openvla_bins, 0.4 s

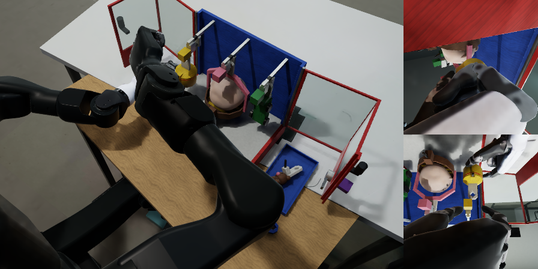R -85 -168 764, 43 -9 90, -79 -53 33, 32, tips -22 105 164, -24 156 181, -27 98 112, -47 103 114, -63 103 107. L -51 -149 910, 95 -6 -31, 14 -81 57, 55, tips 48 99 159, 49 176 163, 42 111 102, 62 113 95, 78 117 89. Camera 821, 0 -54 -84

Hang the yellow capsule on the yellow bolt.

128 128 128 128 128 128 136 128 128 128 128 128 128 128 128 128 128 128 128 128 128 128 136 123 130 128 128 128 38 128 128 128 128 128 128 128 128 128 128 128 128 128 128 128
